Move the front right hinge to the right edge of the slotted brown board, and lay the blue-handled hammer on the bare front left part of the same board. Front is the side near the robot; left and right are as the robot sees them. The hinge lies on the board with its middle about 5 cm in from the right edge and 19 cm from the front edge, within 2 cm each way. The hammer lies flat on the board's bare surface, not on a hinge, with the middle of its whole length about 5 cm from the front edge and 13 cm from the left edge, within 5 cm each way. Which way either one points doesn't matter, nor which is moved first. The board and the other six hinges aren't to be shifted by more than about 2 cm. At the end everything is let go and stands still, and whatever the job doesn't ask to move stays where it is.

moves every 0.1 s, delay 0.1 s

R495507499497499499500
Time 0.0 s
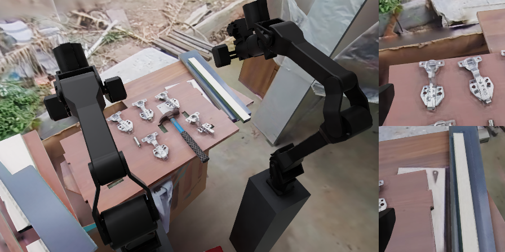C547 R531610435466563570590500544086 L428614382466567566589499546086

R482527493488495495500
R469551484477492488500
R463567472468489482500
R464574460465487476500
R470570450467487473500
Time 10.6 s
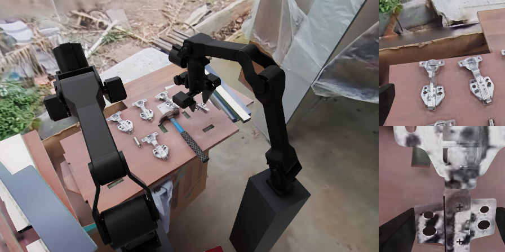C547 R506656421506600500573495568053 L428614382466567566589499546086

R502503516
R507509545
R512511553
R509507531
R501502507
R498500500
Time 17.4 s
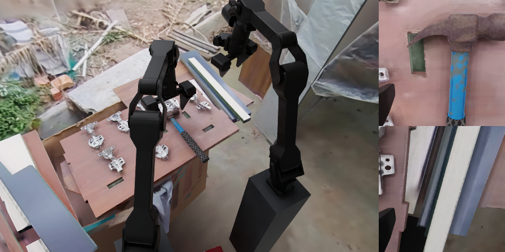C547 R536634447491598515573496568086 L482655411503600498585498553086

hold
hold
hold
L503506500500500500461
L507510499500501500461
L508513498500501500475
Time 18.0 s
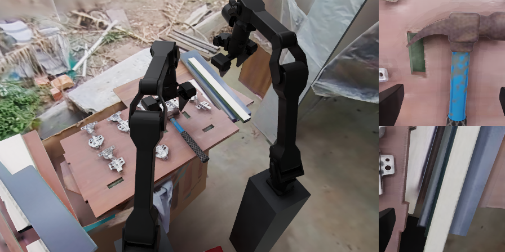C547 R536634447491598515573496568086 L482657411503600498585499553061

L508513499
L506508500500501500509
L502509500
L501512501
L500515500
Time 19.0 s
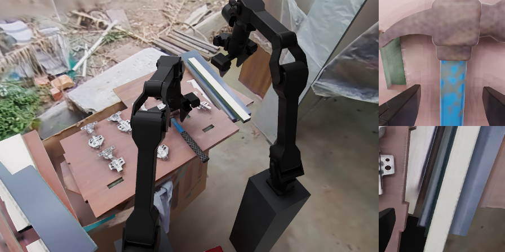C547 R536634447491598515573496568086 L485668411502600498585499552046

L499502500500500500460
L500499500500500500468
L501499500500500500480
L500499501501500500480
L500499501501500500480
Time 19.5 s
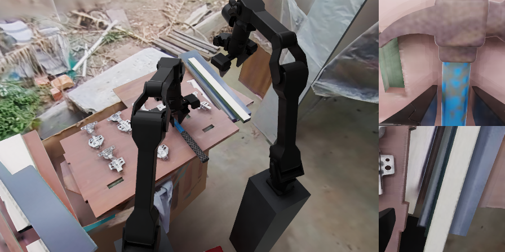C547 R536634447491598515573496568086 L485669411502600498585499552021

L500493500
L500488499
L499484501
L499484500
L499486500
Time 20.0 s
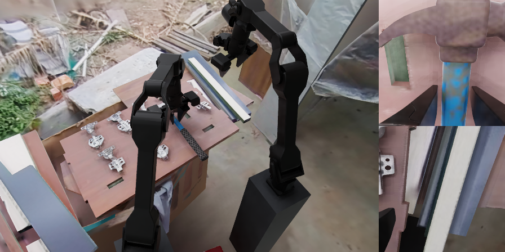C547 R536634447491598515573496568086 L485665411502600498586500552020

L500487499
L500485500
L499484501
L499485500
L500488500
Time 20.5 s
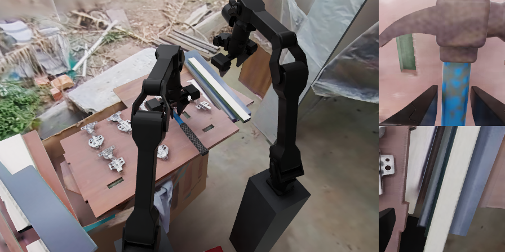C547 R536634447491598515573496568086 L485658411502600498585500552020

L500493500
L500497500
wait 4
L497499500500499499490
L488497497500495499490
L476496492499490500490
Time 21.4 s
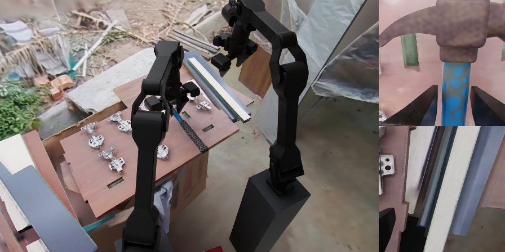C547 R536634447491598515573496568086 L484655410502600498585499553020

L463496487499485500490
L456496481499481499490
L449496474499477499490
L445497466499474500490
L446499459499472500490
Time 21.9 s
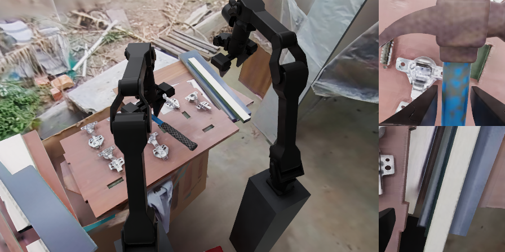C547 R536634447491598515573496568086 L463653401503600497565500576020

L449501453499470499490
L453504447499469499490
L460507444499470499490
L467510442499470499490
L475512442499471499490
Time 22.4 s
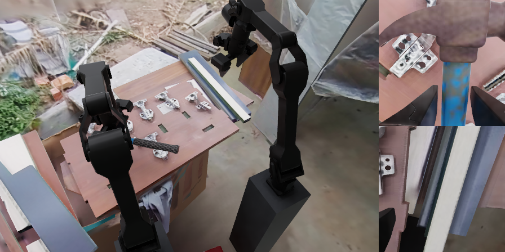C547 R536634447491598515573496568086 L440653375504600498518501598020

L483513445499473499490
L489514451499476499490
L494514458499479499490
L497512466500483499490
L499509475500487499490
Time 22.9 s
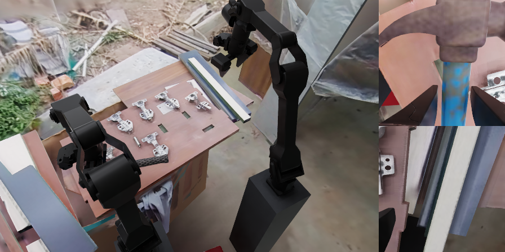C547 R536634447491598515573496568086 L434659350506600499475503597020

L500506485500492499490
L500503494500497500490
hold
hold
hold
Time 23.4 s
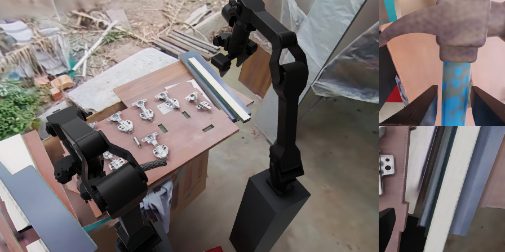C547 R536634447491598515573496568086 L434661345506600500466502594020

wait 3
L499506502
L498511503
L497515503
L497514503
L497514503
L496514503
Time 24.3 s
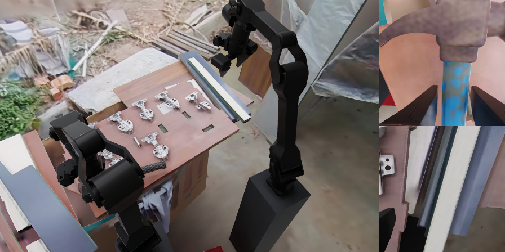C547 R536634447491598515573496568086 L433666346506600500466502594020

L497512503
L499509502
L500506501
L500504500500500500523
L500501500500500500523
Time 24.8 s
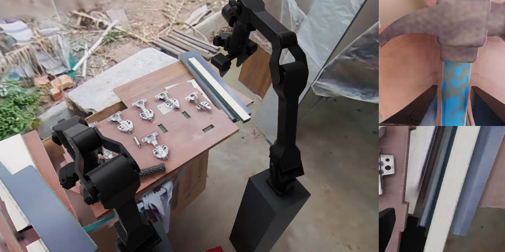C547 R536634447491598515573496568086 L432671347506600500466502594021

L500500500500500500522
hold
hold
hold
hold
L500495499500500499540
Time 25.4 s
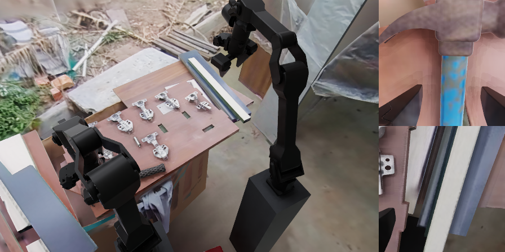C547 R536634447491598515573496568086 L432671347506600500466502594044

L500488500500500500540
L498484501500500501528
L499484500500500500507
L499485500
L499485499
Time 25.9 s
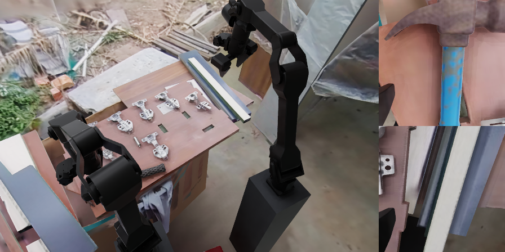C547 R536634447491598515573496568086 L432665347507600500466502594086

L498484499
L499491500
L499496501
hold
hold
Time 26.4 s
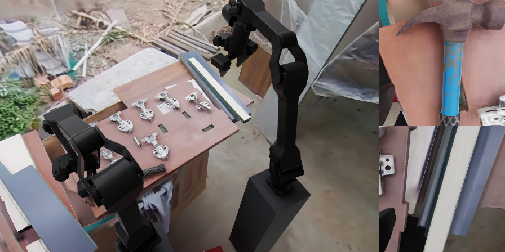C547 R536634447491598515573496568086 L431661347507600500466502594086

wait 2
L499489501498500504500
L497461501495500512500
L498438500494499518500
L499444497495499516500
L500473498498500508500
L500495499
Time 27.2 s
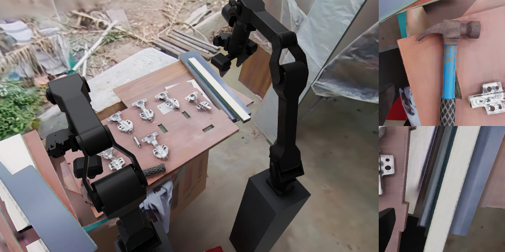C547 R536634447491598515573496568086 L430641347486599492466503594086

L500500500
hold
hold
hold
hold
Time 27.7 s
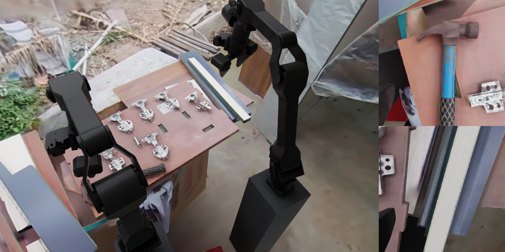C547 R536634447491598515573496568086 L431641347486599493466502594086

hold
hold
hold
hold
hold
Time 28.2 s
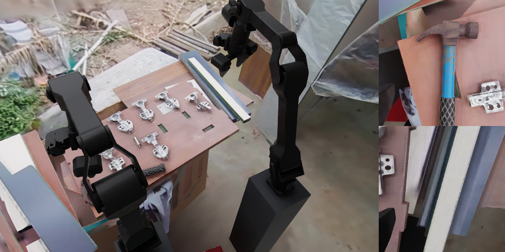C547 R536634447491598515573496568086 L431640347486599493466502594086

hold
hold
hold
hold
hold
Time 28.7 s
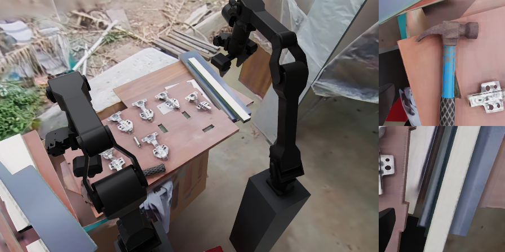C547 R536634447491598515573496568086 L431640347486599493466502594086

done
